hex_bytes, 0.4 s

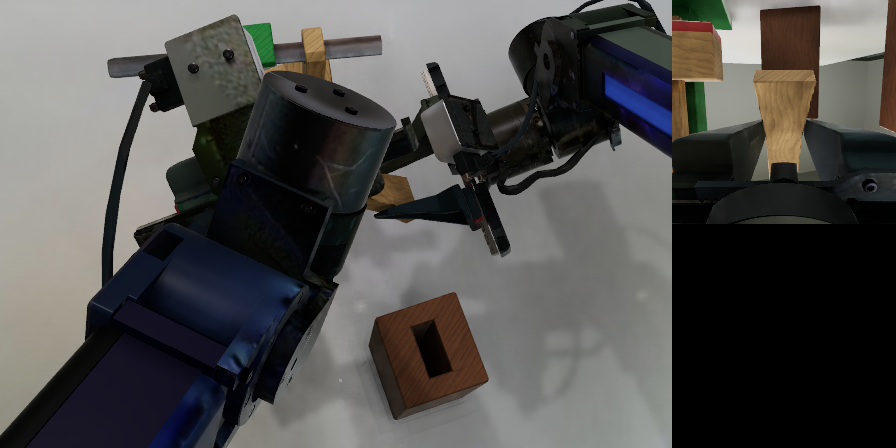R 38 672 229, -92 26 -30, 31 -1 -95, 31. L -37 514 207, -4 76 65, -93 21 -30, 44. Camera 802, 0 96 29, 100 0 0

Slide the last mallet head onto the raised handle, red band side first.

800800800800800800FFF8367D984880D7F57F8FFF
